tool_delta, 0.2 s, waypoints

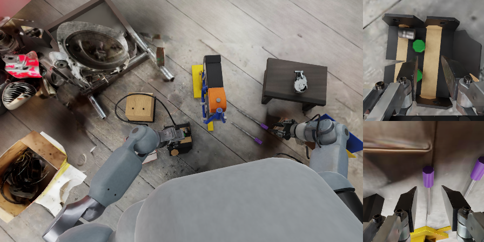R 424 1146 254, -40 87 28, -58 0 -82, 30. L -12 1134 201, 41 90 18, 27 7 -96, 28. Camera 1203, 0 97 24, 100 0 0

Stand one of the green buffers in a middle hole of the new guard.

R500500500500500500501 L501489501498498498501
